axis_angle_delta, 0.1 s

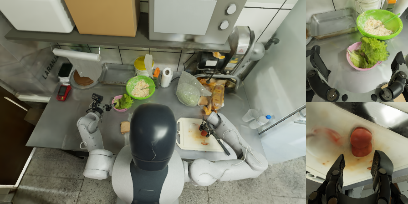R 340 -420 43, 0 0 -100, -57 -82 0, 54. L 457 344 255, 93 -27 -26, -28 -96 -2, 121. Camera -81 -15 1167, 51 3 -86, 7 -100 1

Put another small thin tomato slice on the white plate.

right position: -0.2 -0.7 -0.5; rotation: 0.21 0.06 -0.98 1.7; gripper: 5.3
